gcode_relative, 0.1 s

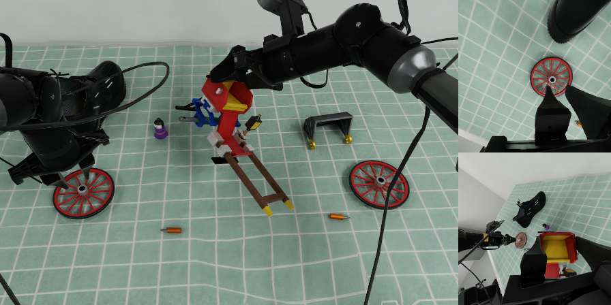R 494 39 186, 30 76 -57, 49 -64 -59, 72. L 370 309 77, 14 9 -99, 56 -83 0, 28. Camera 12 52 577, 63 -1 -77, -1 -100 1

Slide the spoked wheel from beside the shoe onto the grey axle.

T1 G91 G1 X0.0 Y0.0 Z0.0 A0.0 B0.0 C0.0 S31.8
T2 G91 G1 X0.5 Y0.5 Z-5.0 A0.0 B0.0 C0.0 S28.5
